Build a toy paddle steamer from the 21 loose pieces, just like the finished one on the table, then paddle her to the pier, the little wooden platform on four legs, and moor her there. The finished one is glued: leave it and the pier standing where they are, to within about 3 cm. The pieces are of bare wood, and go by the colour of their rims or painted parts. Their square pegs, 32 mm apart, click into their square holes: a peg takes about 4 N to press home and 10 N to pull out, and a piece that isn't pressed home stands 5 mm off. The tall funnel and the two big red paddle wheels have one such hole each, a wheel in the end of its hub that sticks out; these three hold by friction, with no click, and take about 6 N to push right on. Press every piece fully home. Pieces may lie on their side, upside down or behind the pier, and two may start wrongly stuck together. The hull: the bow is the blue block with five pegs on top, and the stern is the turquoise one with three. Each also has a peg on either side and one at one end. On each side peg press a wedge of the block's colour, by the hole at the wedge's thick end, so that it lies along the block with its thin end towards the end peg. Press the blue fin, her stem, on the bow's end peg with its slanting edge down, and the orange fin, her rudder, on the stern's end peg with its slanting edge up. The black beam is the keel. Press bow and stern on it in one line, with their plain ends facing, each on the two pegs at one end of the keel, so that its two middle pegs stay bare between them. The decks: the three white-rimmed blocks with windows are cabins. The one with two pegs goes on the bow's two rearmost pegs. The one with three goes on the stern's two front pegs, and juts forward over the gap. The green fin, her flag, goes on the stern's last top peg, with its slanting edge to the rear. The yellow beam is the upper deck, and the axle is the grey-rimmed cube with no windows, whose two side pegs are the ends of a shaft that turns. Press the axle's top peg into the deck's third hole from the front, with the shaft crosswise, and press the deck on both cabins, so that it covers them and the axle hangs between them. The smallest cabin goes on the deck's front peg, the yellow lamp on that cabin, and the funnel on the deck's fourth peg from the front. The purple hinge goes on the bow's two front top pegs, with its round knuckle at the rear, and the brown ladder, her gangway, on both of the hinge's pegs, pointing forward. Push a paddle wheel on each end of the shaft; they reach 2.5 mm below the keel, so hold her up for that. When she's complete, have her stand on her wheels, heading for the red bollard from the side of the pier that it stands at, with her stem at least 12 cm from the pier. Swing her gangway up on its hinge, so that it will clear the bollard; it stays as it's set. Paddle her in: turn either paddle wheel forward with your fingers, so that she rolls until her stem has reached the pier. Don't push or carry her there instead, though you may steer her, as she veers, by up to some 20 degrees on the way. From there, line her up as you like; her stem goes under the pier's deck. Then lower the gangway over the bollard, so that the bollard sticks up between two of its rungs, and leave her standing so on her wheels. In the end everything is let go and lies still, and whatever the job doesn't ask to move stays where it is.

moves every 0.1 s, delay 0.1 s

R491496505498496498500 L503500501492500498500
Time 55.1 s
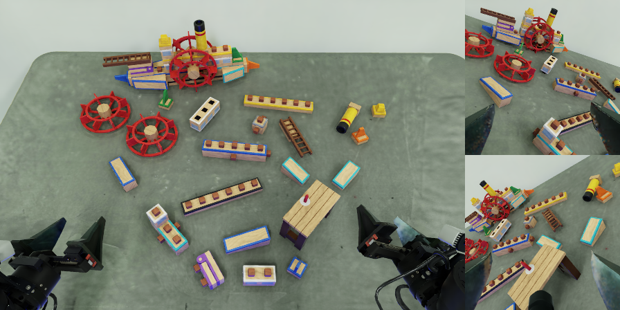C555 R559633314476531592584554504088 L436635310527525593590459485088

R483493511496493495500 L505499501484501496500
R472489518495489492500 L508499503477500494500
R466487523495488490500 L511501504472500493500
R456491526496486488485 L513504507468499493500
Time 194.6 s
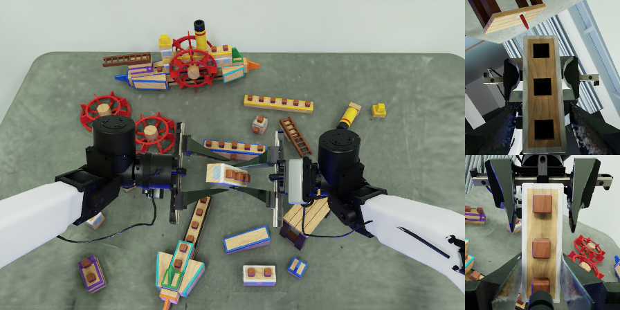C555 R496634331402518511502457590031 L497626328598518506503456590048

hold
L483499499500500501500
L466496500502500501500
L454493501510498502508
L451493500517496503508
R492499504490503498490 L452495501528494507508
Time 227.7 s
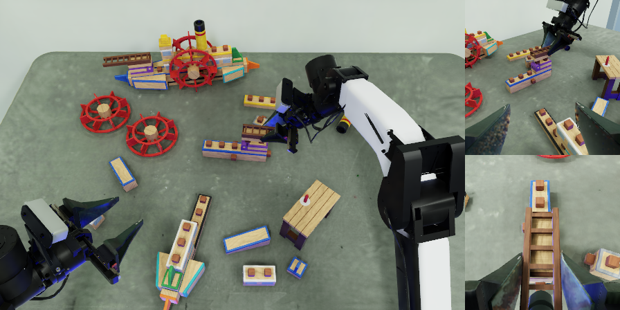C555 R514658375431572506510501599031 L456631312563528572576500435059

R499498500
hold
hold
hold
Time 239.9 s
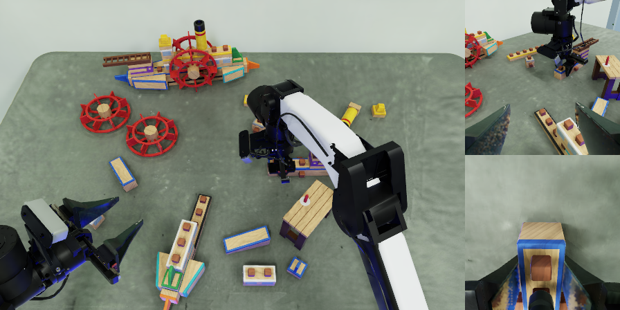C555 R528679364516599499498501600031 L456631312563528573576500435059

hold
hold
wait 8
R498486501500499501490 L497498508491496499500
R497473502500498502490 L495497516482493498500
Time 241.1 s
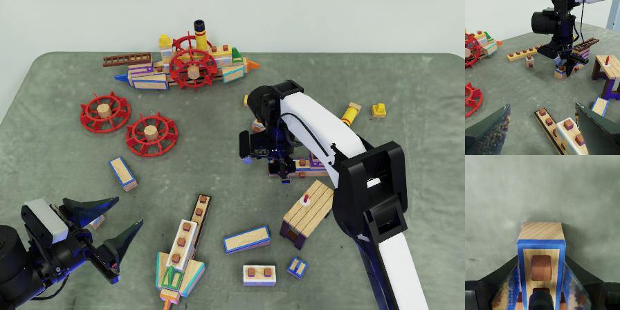C555 R527677364515599499498501600031 L456630313563530572576498435059

R487471502501492507490 L492500526473488498500
R477476500501485512490 L491504530468485497500
R463481501504476518490 L489509533465482498500
R452481504507470523490 L488513534464481498500
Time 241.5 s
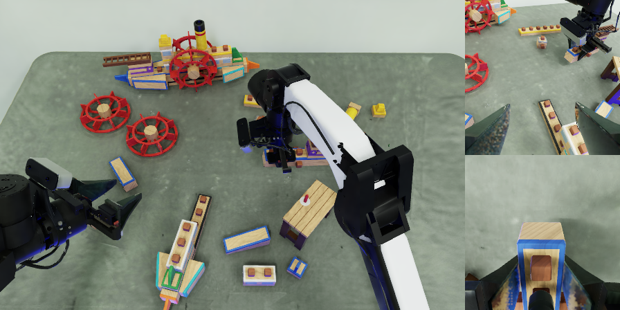C555 R521667364502600502484499599031 L453629325552554566585475454059

R446480505511465525490 L487519533464479499500
R446479504513464525490 L486522532465479500500
R448475502516464524490 L485526530466478502500
R449472501518464525490 L484529529466478503500
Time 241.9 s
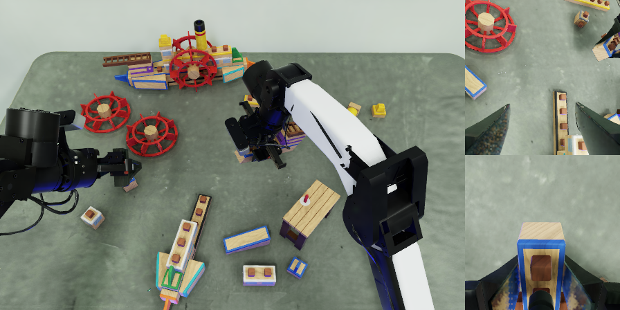C555 R503660364470595508449477583031 L449636339537579548592462491059

R451476498520464524490 L483535525466477505500
R453481496521464524490 L482538522467477506500
R455486493523465523490 L481542517468477508500
R457487490524465523490 L480543514469478509500
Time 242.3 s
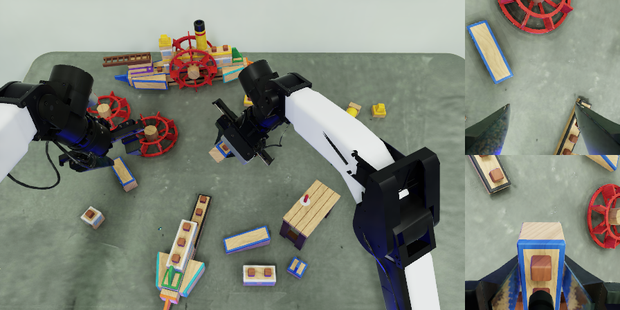C555 R487655361441580507431446548031 L443649350522595520591472531059

R461485487526466523490 L481542508471480510500
R464483484527467524490 L482540503474482510500
R471482482526470523490 L486536498481487509500
R475481481525473522490 L489532495486491507500
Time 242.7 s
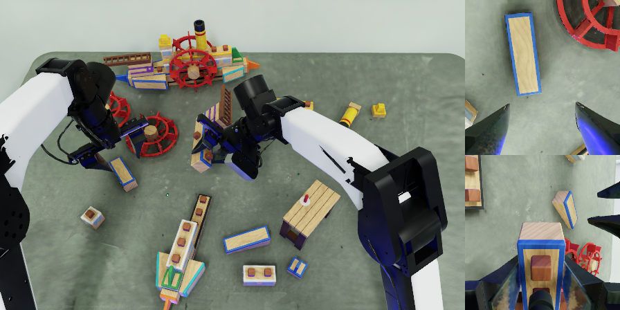C555 R476653354421561499439421504031 L437663354511599494583495555059

R481482483522478519490 L493518496492495504500
R485484485519482516490 L496508497496498502500
R491487492513489511490 L497503497
R494490497507494507490 L498503497
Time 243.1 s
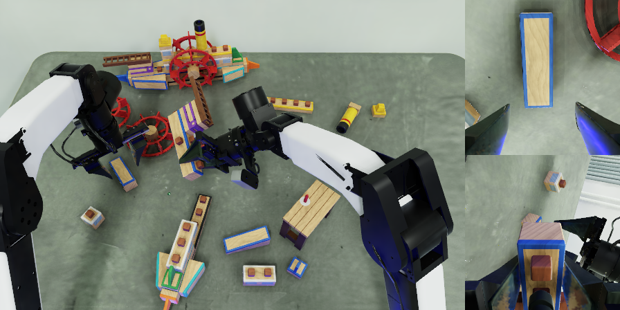C555 R471650348413548492455414476031 L436667353509599489581499558059

R496492500504497504490 L498503497
R497493500502498503490 L498503497
R497494500502498503490 L498503497
R498495500502498503490 L498502498
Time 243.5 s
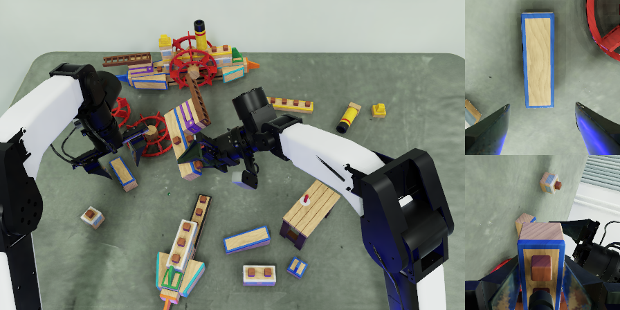C555 R471649348412547492456414474031 L436667353508599489581500558059

R498495500502499502490 L499502498
R498497500
hold
hold
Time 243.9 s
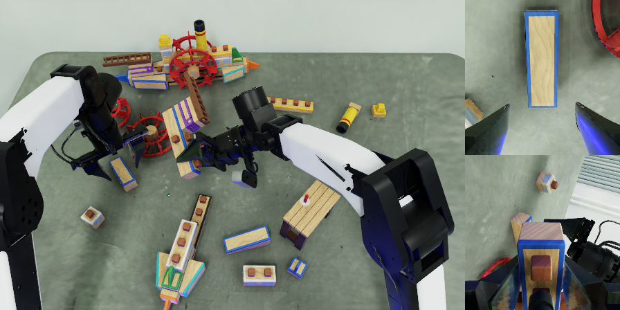C555 R471648348411545492458413473031 L436668353508599487581501558059

hold
hold
L499509500
L499518500
L499523501
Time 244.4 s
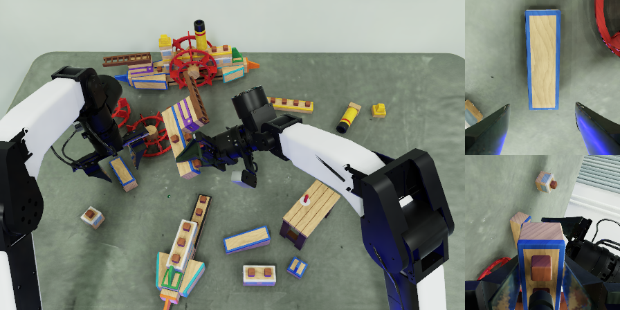C555 R470648348411545492458413472031 L436671352508599487581502558059

L500525502
L501519502
L501514502
L501507502501500500460
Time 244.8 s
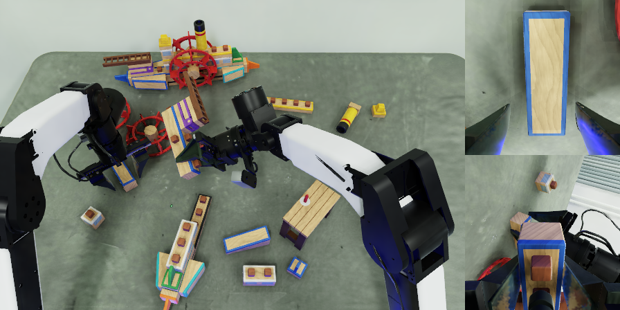C555 R470648348411545492458413472031 L436678352508599487581501558059

L500503501501500500460
L501501501501500500460
L501500501500500500469
L500500501500500500469
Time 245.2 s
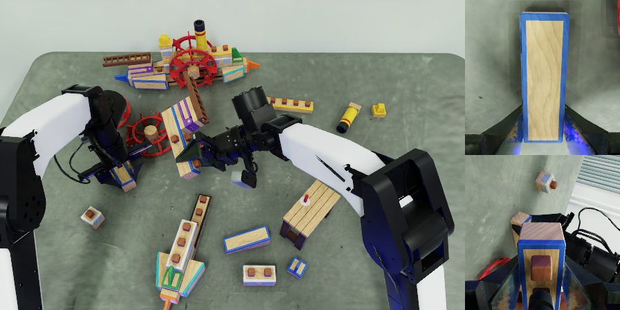C555 R470648348411545492458413472031 L436679352508599488581501559031

L500500500500500500469
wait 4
L501483501
L502466502501500499490
L509449502504502496490
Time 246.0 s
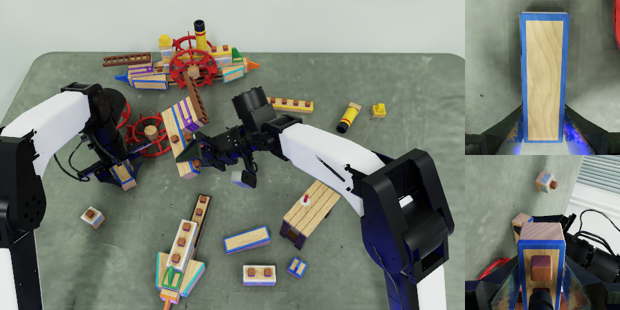C555 R470648348411545492458413472031 L436674353508599489581500559031

L516442501506504494490
L530440503510508489490
L539442504513512485490
L545442502515514483490
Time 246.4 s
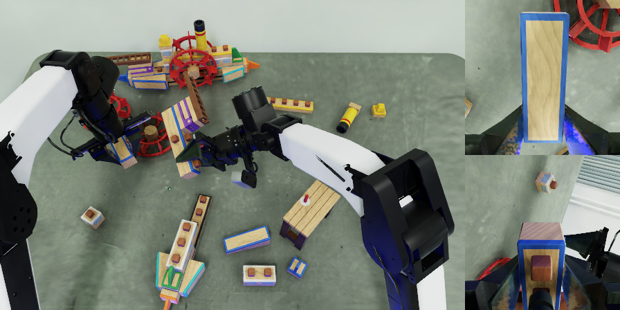C555 R470648348411545492458413472031 L444652356518598501584484552031

L546441500516515482490
L542448497514515484490
L538455495513514485490
L528480496508511490490
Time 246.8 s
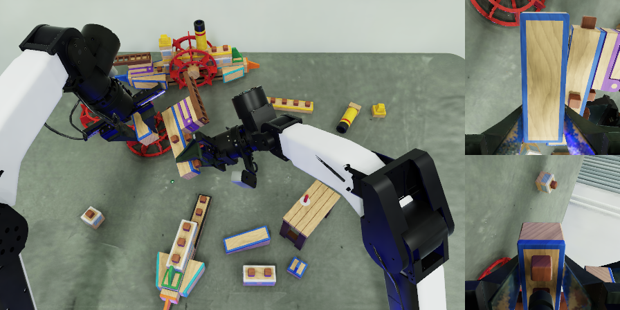C555 R470648348411545492458413472031 L459634355537592513586460532031

L520498500504507493490
L514513503501504497490
L512517505501502498490
L509510505
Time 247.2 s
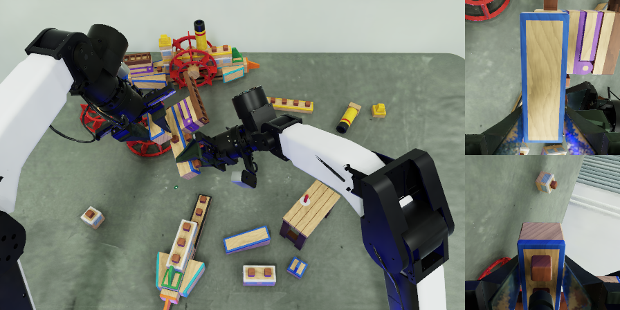C555 R470648348411545492458413472031 L465636355542590513586456527031

L505502504
L503497502
L502497501
L502497501
